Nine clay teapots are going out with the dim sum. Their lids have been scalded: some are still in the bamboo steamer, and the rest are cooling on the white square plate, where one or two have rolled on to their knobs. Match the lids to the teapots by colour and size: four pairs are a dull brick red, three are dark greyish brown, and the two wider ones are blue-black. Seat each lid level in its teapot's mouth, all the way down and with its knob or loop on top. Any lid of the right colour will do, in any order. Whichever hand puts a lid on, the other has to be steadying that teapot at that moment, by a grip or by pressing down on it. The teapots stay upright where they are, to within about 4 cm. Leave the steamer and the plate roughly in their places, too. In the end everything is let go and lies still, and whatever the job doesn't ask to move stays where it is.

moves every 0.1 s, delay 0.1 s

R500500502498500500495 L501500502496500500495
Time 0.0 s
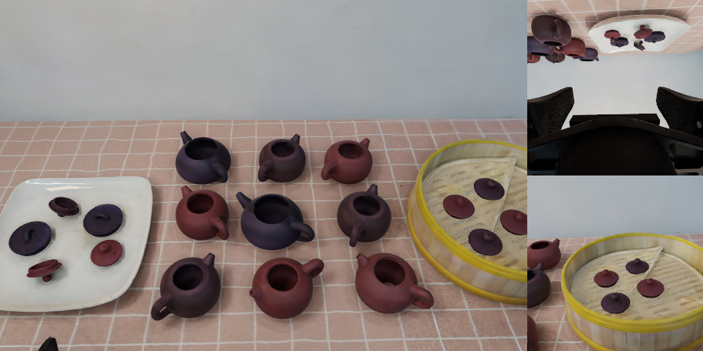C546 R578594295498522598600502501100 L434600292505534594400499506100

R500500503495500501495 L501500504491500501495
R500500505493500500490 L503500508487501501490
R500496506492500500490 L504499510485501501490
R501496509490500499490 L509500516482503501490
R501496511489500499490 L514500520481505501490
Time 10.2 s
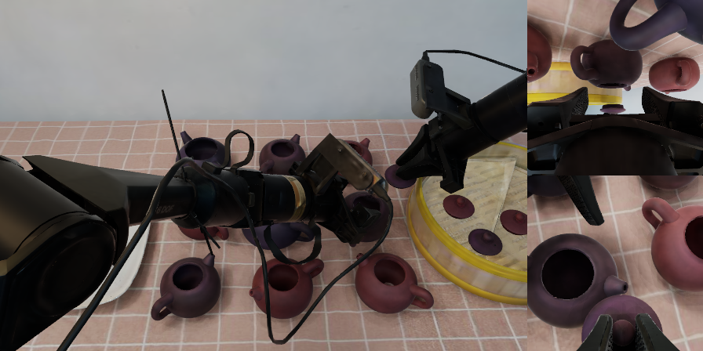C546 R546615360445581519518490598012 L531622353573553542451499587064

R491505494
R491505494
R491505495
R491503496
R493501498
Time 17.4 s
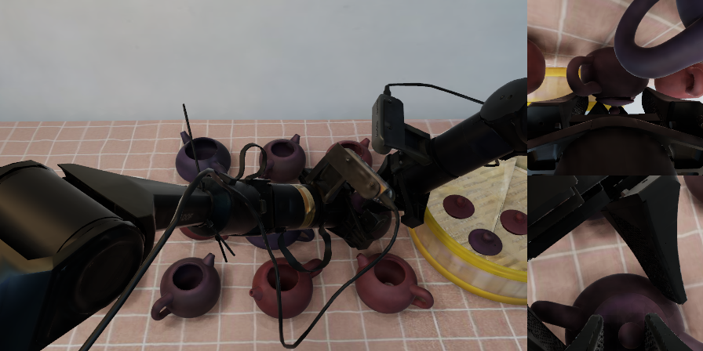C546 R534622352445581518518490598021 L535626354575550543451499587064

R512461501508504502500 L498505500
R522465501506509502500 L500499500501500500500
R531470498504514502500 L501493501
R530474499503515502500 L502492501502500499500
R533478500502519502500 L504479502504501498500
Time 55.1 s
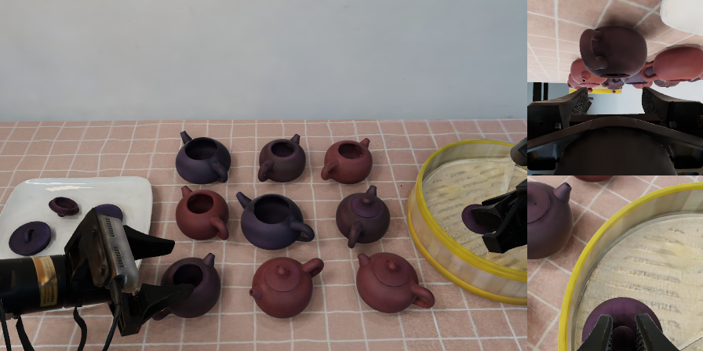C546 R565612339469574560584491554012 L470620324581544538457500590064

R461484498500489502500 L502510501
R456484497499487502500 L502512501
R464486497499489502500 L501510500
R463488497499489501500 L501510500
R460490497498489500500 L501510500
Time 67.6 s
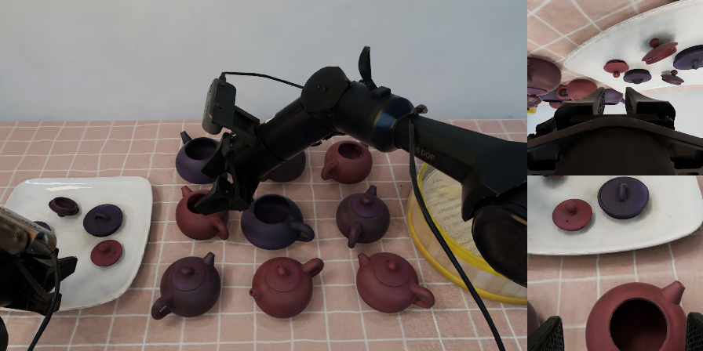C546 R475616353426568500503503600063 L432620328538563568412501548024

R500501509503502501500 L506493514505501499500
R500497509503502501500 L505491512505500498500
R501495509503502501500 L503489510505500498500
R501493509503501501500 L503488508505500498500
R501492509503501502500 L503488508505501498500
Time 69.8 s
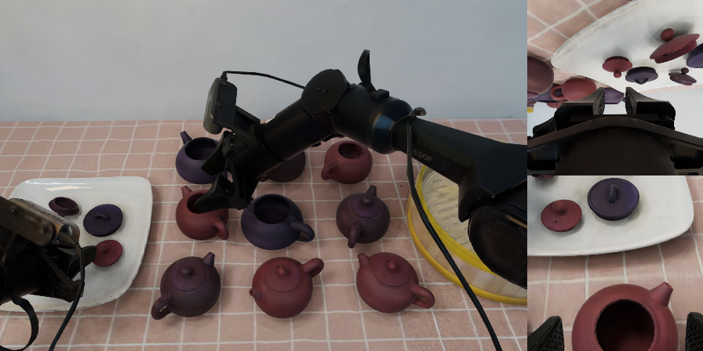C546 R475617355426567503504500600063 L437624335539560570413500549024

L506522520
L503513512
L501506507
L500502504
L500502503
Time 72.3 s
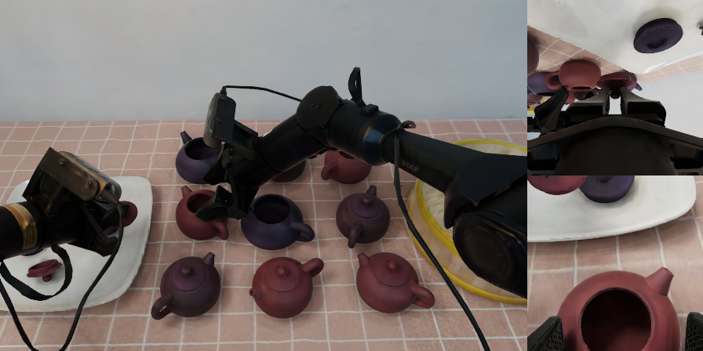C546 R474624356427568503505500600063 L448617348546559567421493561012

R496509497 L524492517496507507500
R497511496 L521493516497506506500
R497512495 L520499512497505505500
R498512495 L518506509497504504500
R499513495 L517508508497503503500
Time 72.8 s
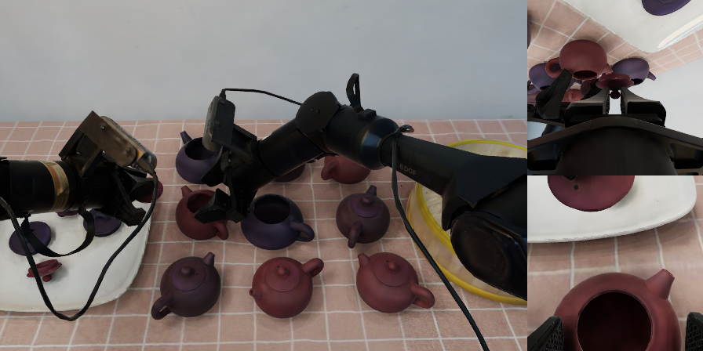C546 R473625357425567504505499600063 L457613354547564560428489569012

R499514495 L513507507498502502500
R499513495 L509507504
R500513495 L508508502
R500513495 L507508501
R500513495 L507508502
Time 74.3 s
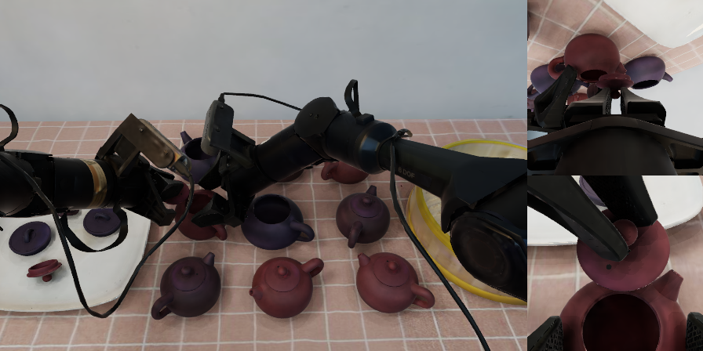C546 R472626355424565504505500600063 L464617356548566558430488571012

R502507500
R502507500
R502507500
R502507500
R502507500
R502507500
R502507500
R502507500 L505503499
R502507500 L510505497
R502507500 L514509497
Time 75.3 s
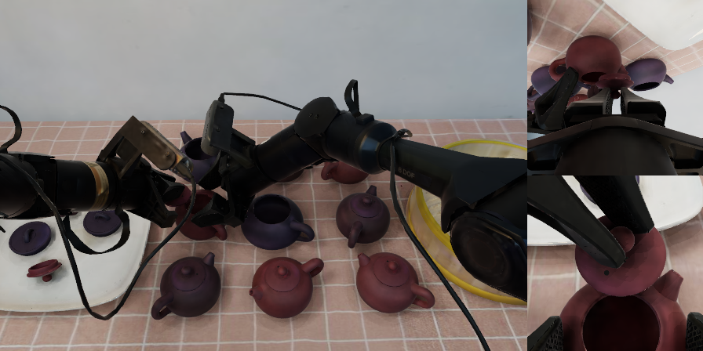C546 R472626355424565504505500600063 L465618356547566558430489570012

R502507500 L515511497
R502507500 L514510498
R502507500 L512509498
R502507500 L511508497
R502507500 L510508496
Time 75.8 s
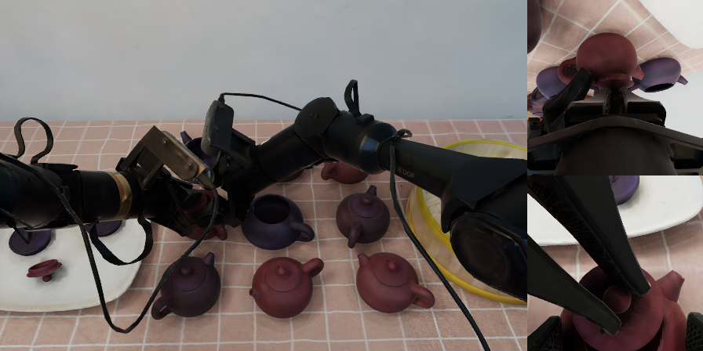C546 R472626355424565504505500600063 L471620355548566559430488570012

R502506500 L507508495
R502506500 L506508495
R502507500 L506509495
R502506500 L505508496
R502506500 L505506497
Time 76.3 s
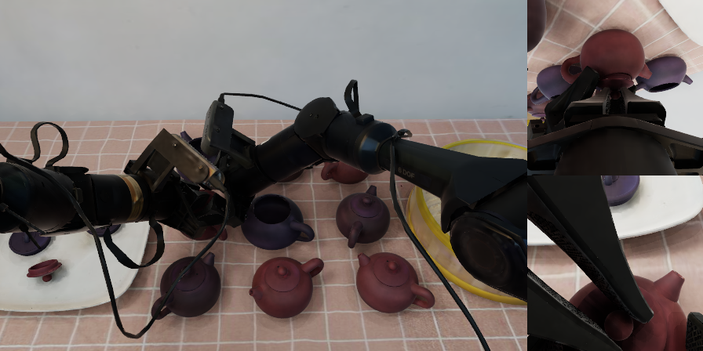C546 R472626355424565504505499600063 L473621355547565560429487569012

R502506500 L502505498
R502506500 L500504499
R502506500 L501504499
R502506500 L501504499
R502506500 L500504499
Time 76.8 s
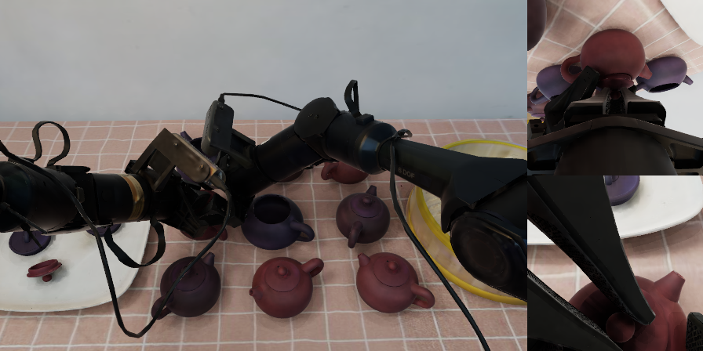C546 R472626355424565504505499600063 L474621355547566559429488569012

R502506500 L500504499
R502506500 L500504499
R502506500 L501503499
R502506500 L501503499
R502506500 L500503499
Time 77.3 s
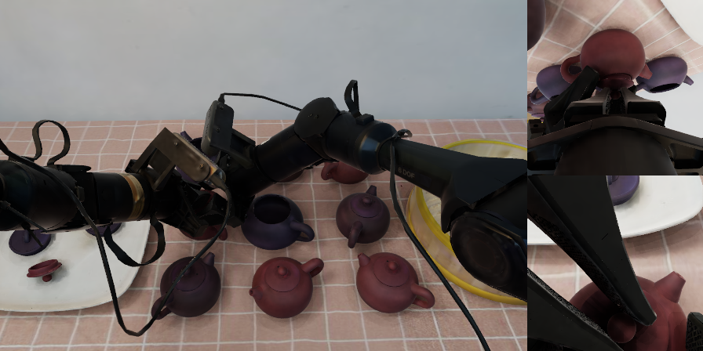C546 R472626355425565504505499600063 L474621356547566559429488570012

R502506500 L500502499
R502506500 L500502499
R502506500 L500502498
R502506500 L500502498
R502506500 L500502499
R502506500 L500502499
R502506500 L500502499
R502506500 L500502499
R502506500
R502506500 L500502499
R502506500 L500502499500501500514
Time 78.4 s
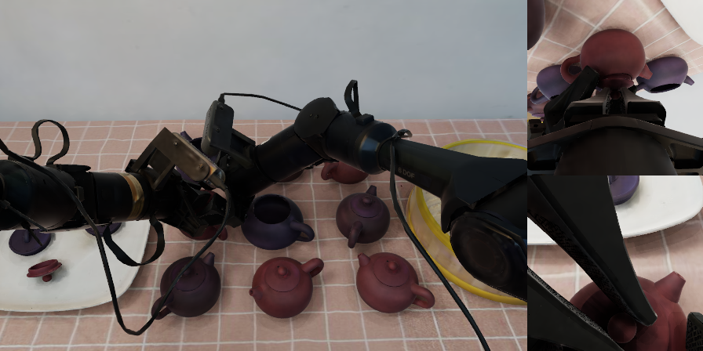C546 R472626356425565504505499600063 L474621356547566559430488570012

R502506500 L500502499499500500508
R502506500
R502506500 L502498499
R502506500 L501497500
R502506500 L501498500
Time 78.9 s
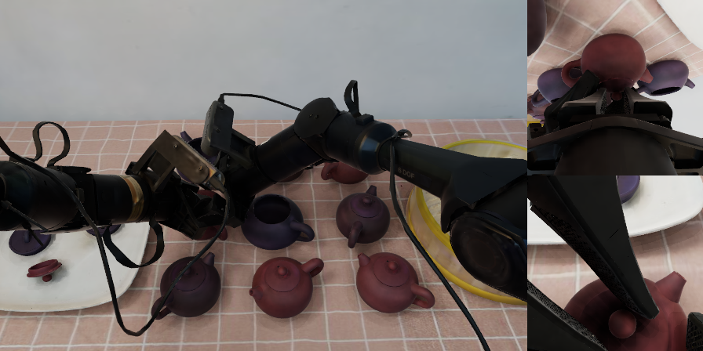C546 R472626355425565504504499600063 L473622355547566558430489570020

R502506500 L501498500
R502506500 L499490499502500500500
R502506500 L498482498504500499500
R502506500 L487474493505497499500
R502506500 L477467490506495499500
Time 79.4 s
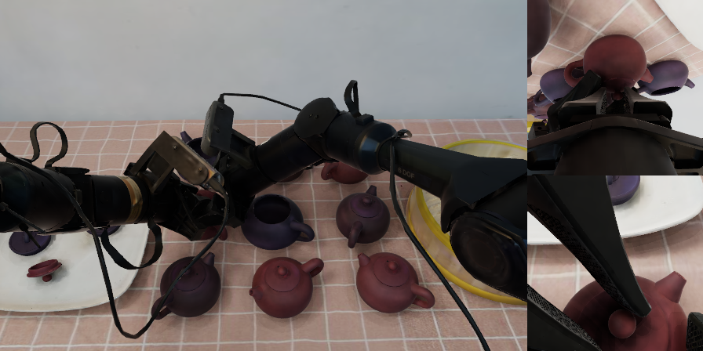C546 R472626355425565504504499600064 L473622354547567558430488570020

R502506500 L480471495506495499500
R501501501 L471474498505493498512
R500496502501500500500 L464478497504491498512
R499492503 L456479494504490498506
R498481505504500502500 L455480494503489497500
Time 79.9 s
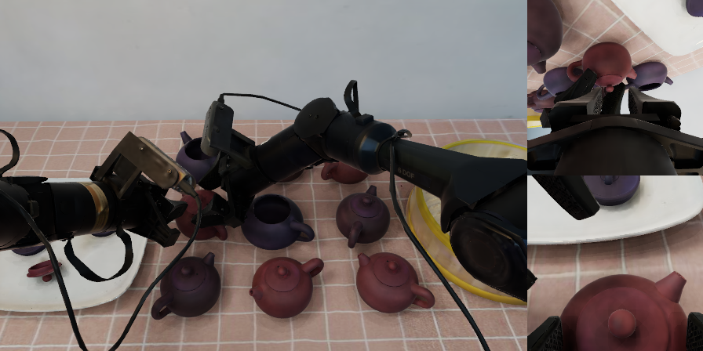C546 R472626355425566504504499600064 L463616348542566562425487565031

R497471506506500503500 L455482494503489497500
R497465507506500504500 L460483495503491497500
R501452507507502505500 L461484495503491497500
R505439507507504506500 L460485495503490497500
R507430507507505508500 L461486496503490497500
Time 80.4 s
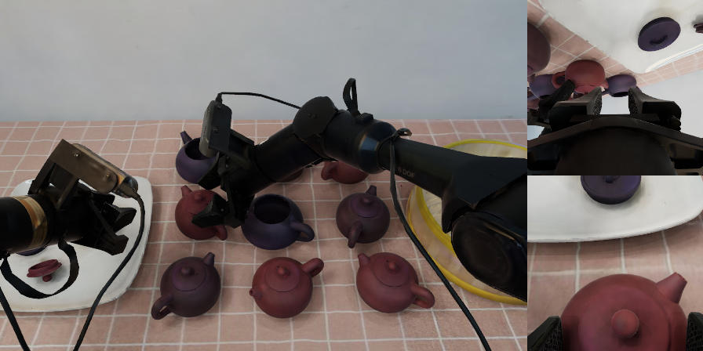C546 R473625355426567505504496600064 L447614344535566566417489555031

R507427517506509511505 L458487495502489497500
R506430526505513513505 L456488495502488497500
R504438527503514514500 L460488495502489497500
R502447533502515515500 L460489495503489497500
R500452538501516516500 L458490494503489497500
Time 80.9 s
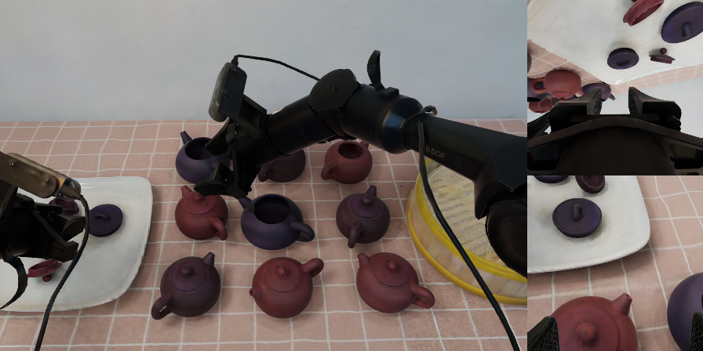C546 R475612361423561517515491598068 L431614340527567569410493542031

R499455537502515515500 L461490496503490498500
R500465541501516515500 L459491496502489498500
R500471542500516516500 L459493496501489498500
R500473537499514515500 L464494497501490498500
R499477530500511513500 L469496500501492498500
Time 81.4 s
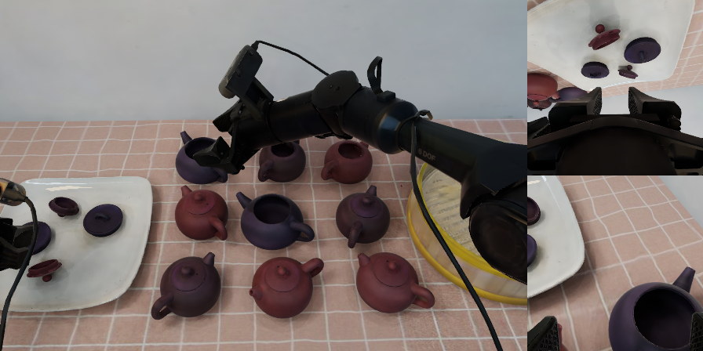C546 R475612375421553532535495594068 L416615336519568571404496529031

R497478523501507511500 L473497503502493498500
R495477519501505510500 L475496505502494498500
R496476516502504509500 L478495506503495499500
R497470512502503508500 L483493506503496500500
R497467510502503508500 L489494509504498500500
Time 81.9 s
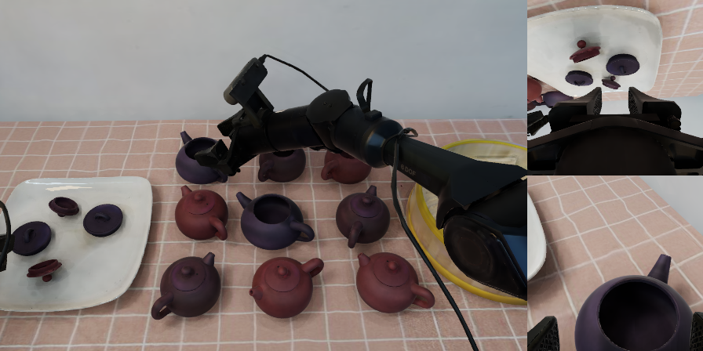C546 R475620381422550537542499591068 L409618334516569570402500522031

R496466509503502508500 L492494511504498501500
R495467508503502507500 L492495513504498501500
R495468508503501507500 L492494514504498501500
R494469507503501507500 L493495514504498501500
R493469506503501507500 L493496514504498502500
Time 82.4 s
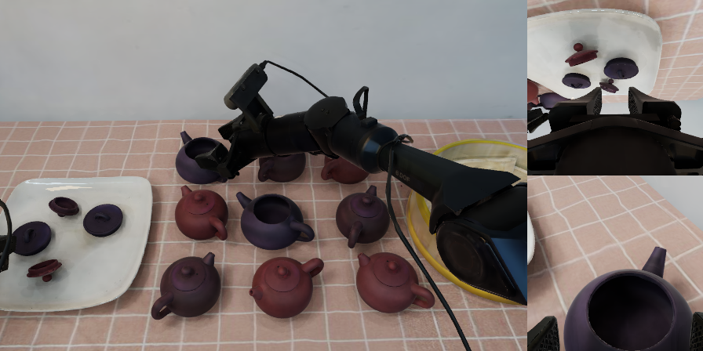C546 R474623383422550538543499590068 L409620336517569570402502521031

R494466505503501507500 L492494512504498502500
R494463505503501507500 L491492510504498502500
R494460505503501508500 L490490509504498502500
R495459505503500508500 L490490508504498502500
R495459505503500507500 L491490508504498502500
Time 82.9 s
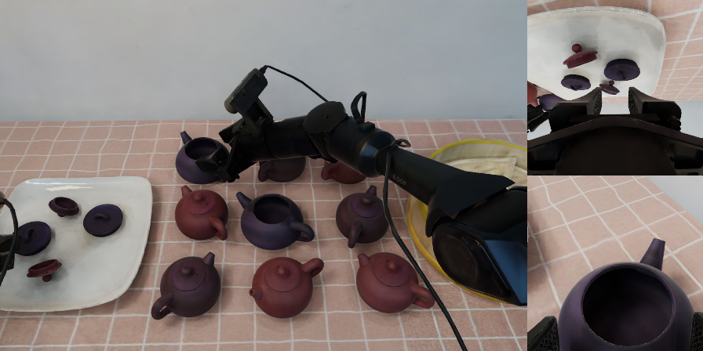C546 R474625383422550538544500590068 L409622337517569570402502522031

R495460504503500507500 L491490508504497502500
R495466502502500506500 L492491506503498501500
R497475500502500504500 L494494504502498501500
R498486499 L497496502
R499494499 L498498500
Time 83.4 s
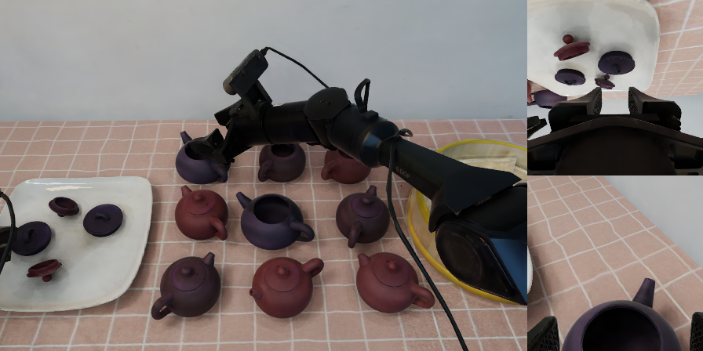C546 R473615385420544541545500589068 L407620339515568572402500521031

L499498500
R500504499
R500504499
R500503499
R501503500
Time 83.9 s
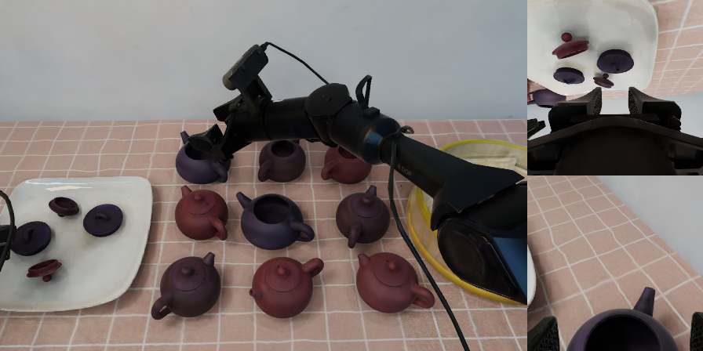C546 R473614385420544541545499589068 L407619339515567573402500520031

R501503500
hold
hold
hold
hold
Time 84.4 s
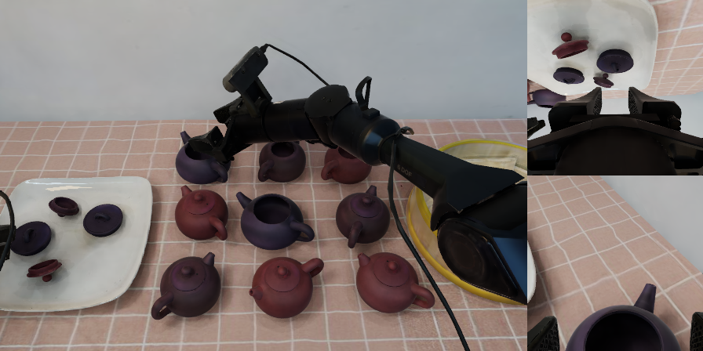C546 R473615385420544541545499589068 L407619339515567573402500520031

hold
L501508505
L501515511
L503525519
L505531523
L506528521
L505523518
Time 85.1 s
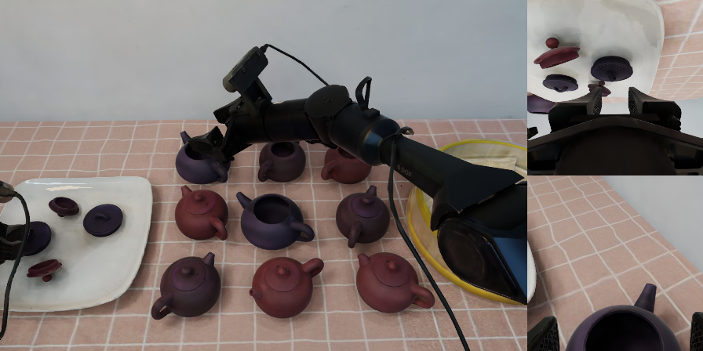C546 R473615385420544541545499589068 L407626344514567573402499519031

L504514511
L504508506
L504505502
L504504502
L504511500500502500495
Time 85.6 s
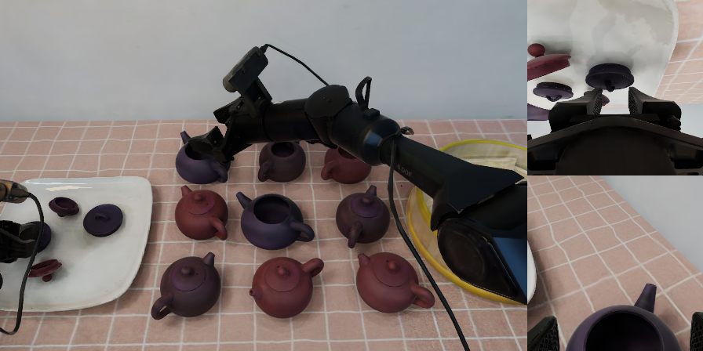C546 R473615385420544541545499589068 L407630348513567573402499519031

L504518499500502500495
L504508500500501499490
L505496501501501498490
L505497499499501498490
L505498499499501499490
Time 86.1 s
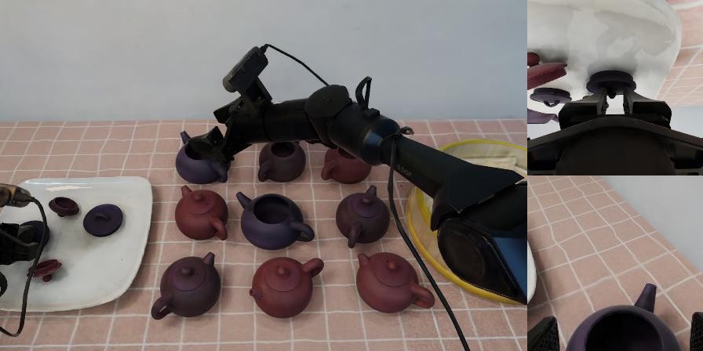C546 R473615385420544541545499589068 L407632348513567573402499519017

L503498499500501500492
L503498500500501500494
L503499500500501500495
L503499500500501500495
L503499500500501500495
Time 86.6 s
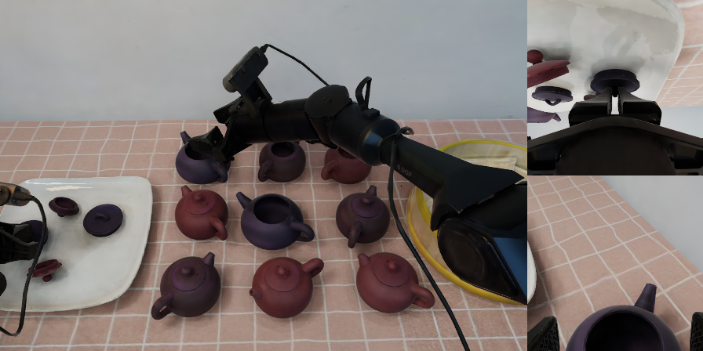C546 R473615385420544541545499589068 L407632348514567573402499519006

L503499500500501500495
R499502501 L502491500502501501505
R498505501 L501482500504501502500
R497509502 L502470502506501507500
R496511503 L504463504507501510500
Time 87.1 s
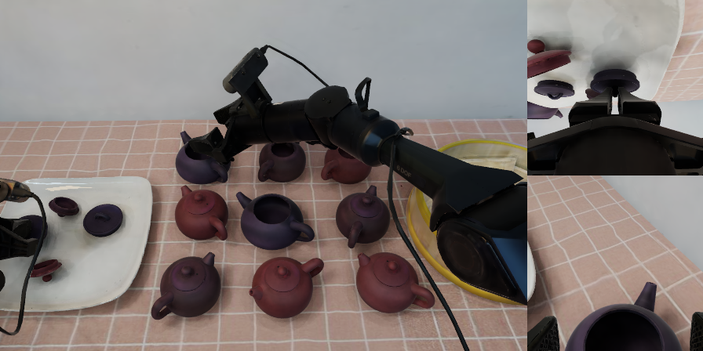C546 R473616385420544540545500589068 L408628348513565575402497520006

R496512503 L510465509506502516500
R496512503 L514470514506502520500
R496512504 L518478518503502523500
R496512504 L519483520500502524500
R497511504 L521486525496503522500
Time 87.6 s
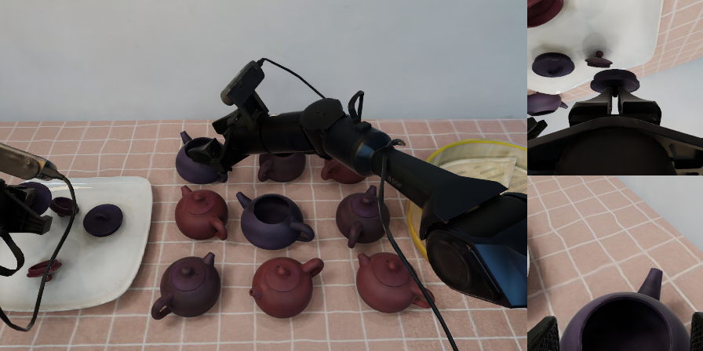C546 R471622385420545540544500590068 L414616353501562579407471524006

R498511504 L524487528493504518500
R499508504 L522490525492503513500
R499507504 L524496525490504510500
R500506503 L526502526487504508500
R500508503 L528503528486505507500
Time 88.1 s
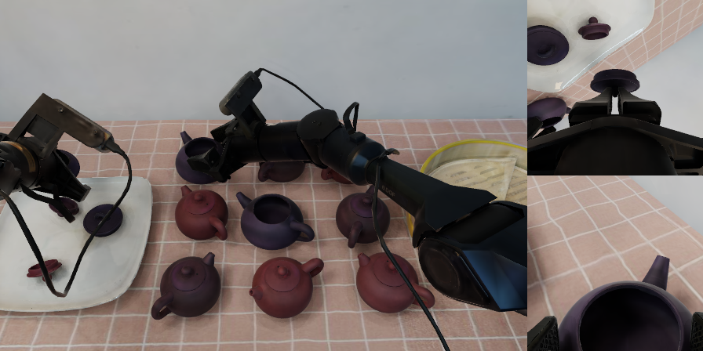C546 R471626385419544539544500590068 L424610364491567573419453534006

R501510502 L531504528484508502500
R501513501 L533505528484511496500
R501513501 L526505520487510495500
R501512500 L525505517490512490500
R501511500 L525505517491514487500
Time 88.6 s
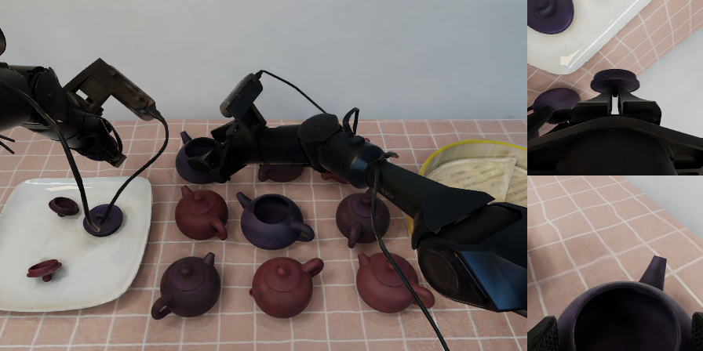C546 R471626386419543541544499590068 L436610375499580560424460551006

R501511500 L526504520493518484500
R501511499 L523503520495518483500
R501510500 L521502519498519483500
R501510499 L521502519500519483500
R501509499 L524502521502520484500
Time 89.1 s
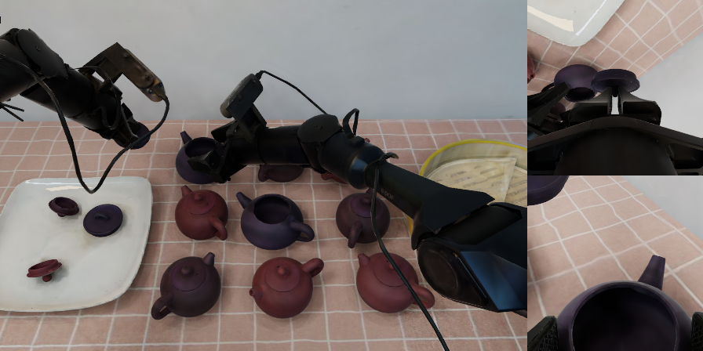C546 R471627386419543541545499590068 L446611383529581550433480572006

R501509499 L526502523504520485500
R501508499 L519501516503514490500
R501508499 L518504510502511493500
R501508499 L517506508501508496500
R501507499 L519507507501508497500
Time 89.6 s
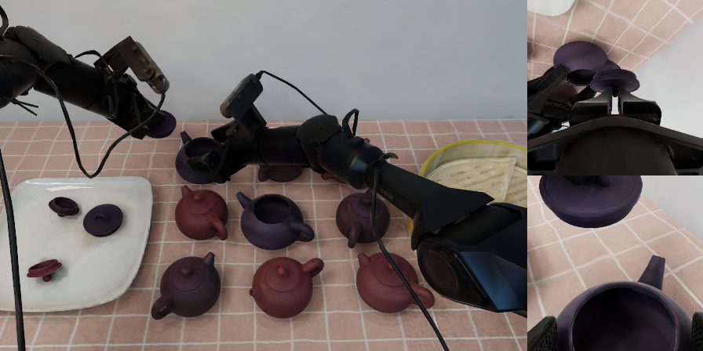C546 R470627386419543541545499589068 L454613390550574545447485583006

R501507499 L518507506500507497500
R501507499 L515505503500505497500
R501506499 L512504500500503497500
R501506499 L510504498
R501506499 L510505498
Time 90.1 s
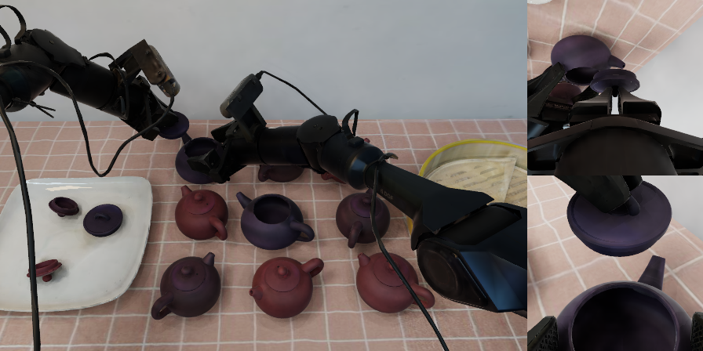C546 R470627386419542541545499589068 L459615392554573542452486587006

R501506499 L510506497
R501505499 L509504498
R501505499 L508503499
R501506499 L506500500
R501506499 L504497502
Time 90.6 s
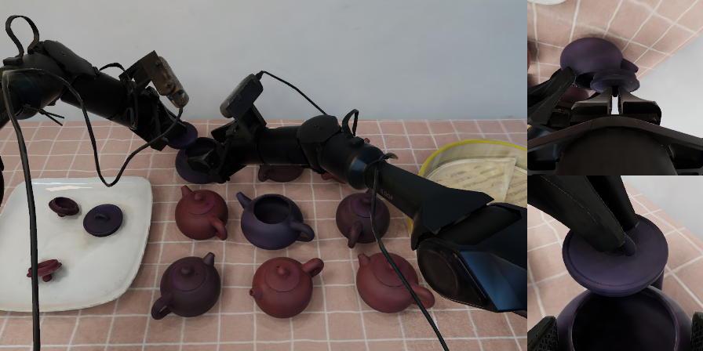C546 R470627386419542541545499589068 L462619389555574539454488588006

R501505499 L502495502
R501505499 L501495503
R501505499 L501495503
R501505499 L501495503
R501505499 L501496502
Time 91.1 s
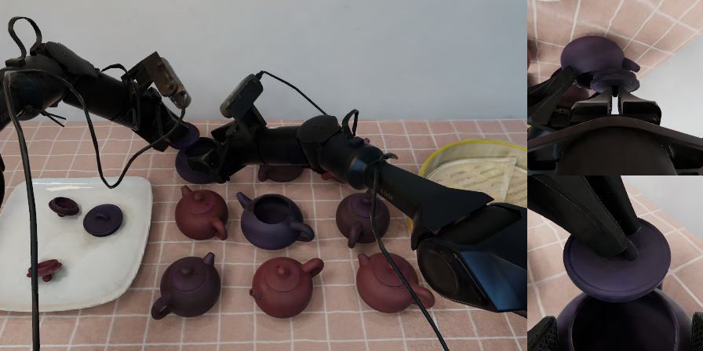C546 R470627386419542541545499589068 L463619389556573540453488588006

R501505499 L501497501
R501505499
R501505499
R501505499
R501505499
R501505499
R501505499
R501505499 L503504498
R501505499 L507507495
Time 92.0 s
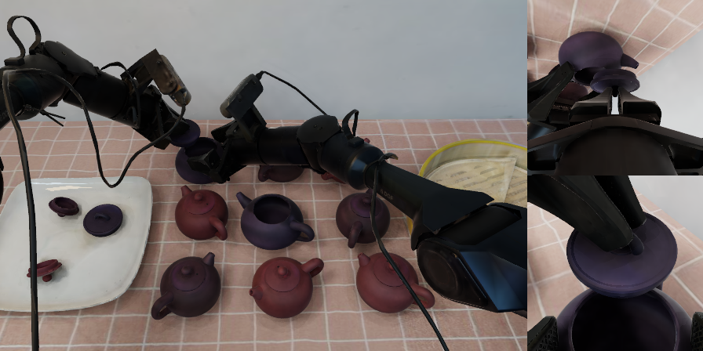C546 R470627386419542541545499589068 L463618390556572541453487587006

R501505499 L511510493
R501505499 L515511493
R501505499 L514510494
R501505499 L512509494
R501505499 L507507496
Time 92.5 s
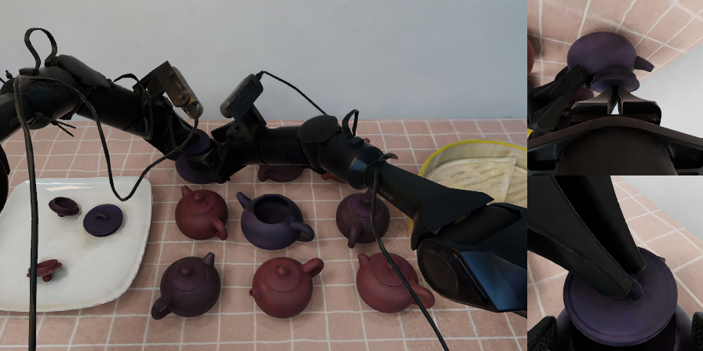C546 R470627386419542541545499589068 L468621387556572541453487587006

R501505499 L507508495
R501505499 L507508494
R501505499 L507509494
R501505499 L507509494
R501505499 L507509494
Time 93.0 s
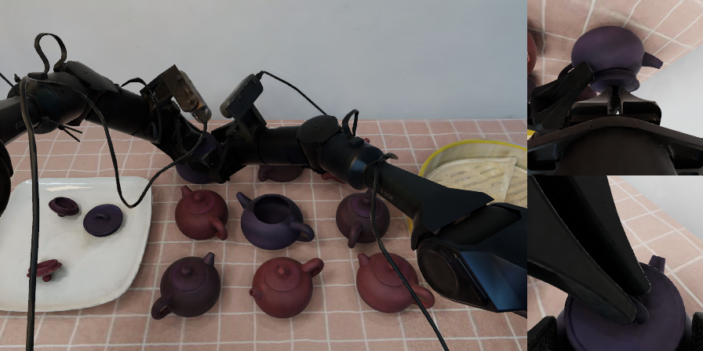C546 R470627386419542541545499589068 L470622386556571542452486587006

R501505499 L505507496
R501505499 L504506496
R501505499 L502505498
R501505499 L501504499
R501505499 L501504499
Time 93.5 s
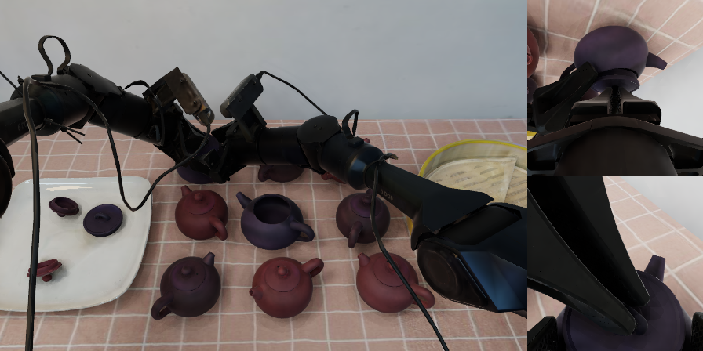C546 R470627386419542541545499589068 L471622386556571543452486586006

R501505499 L501504499
R501505499 L500505500
R501505499 L500505499
R501505499 L500505499
R501505499 L500505499
R501505499 L500504499
R501505499 L500504499
R501505499 L500503499
R501505499 L500503499
R501505499 L500503499
